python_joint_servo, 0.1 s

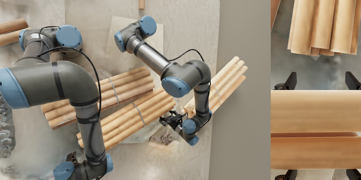R joints -251 -133 -71 -95 93 -174, -613 -302 37, 49 10 -86, 19 -98 0, 87. L joints 86 -117 -79 -79 99 246, -641 348 165, 7 -19 -98, -94 -34 0, 88. Camera -180 260 1061, -18 -34 -92, -22 -90 38
right.servo_j([-4.388, -2.326, -1.234, -1.654, 1.623, -3.033])
right.gripper.move(0.087)
left.servo_j([1.509, -2.045, -1.380, -1.376, 1.736, 4.288])
left.gripper.move(0.088)

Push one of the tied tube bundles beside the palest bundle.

right.servo_j([-4.382, -2.297, -1.277, -1.640, 1.619, -3.040])
right.gripper.move(0.088)
